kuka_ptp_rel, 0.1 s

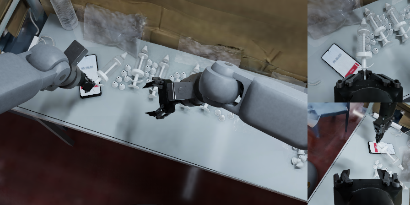R joints -137 -42 92 109 54 -20 -34, 456 -29 166, 16 60 -78, 96 9 27, 72. L joints 121 64 -55 -95 -124 32 5, 541 143 90, 23 -19 -95, -66 -75 -1, 6. Camera 145 -50 1063, 32 0 -95, -1 -100 0

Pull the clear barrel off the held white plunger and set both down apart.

R: PTP_REL {A1 -0.61, A2 -3.26, A3 0.29, A4 -2.52, A5 -0.27, A6 0.62, A7 -0.95}
R: GRIP(70.5)
L: PTP_REL {A1 -1.67, A2 0.62, A3 2.50, A4 -1.34, A5 4.19, A6 -2.46, A7 3.75}
L: GRIP(0.0)
